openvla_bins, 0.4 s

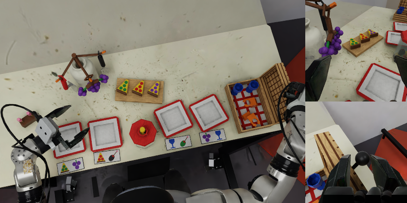R 421 -44 828, 31 -69 66, 94 33 -10, 26. L -216 49 820, 72 -57 39, 67 71 -21, 82. Camera 935, 0 -29 -96

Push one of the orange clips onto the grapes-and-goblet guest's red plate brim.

128 128 128 129 128 128 124 128 128 128 128 128 128 255
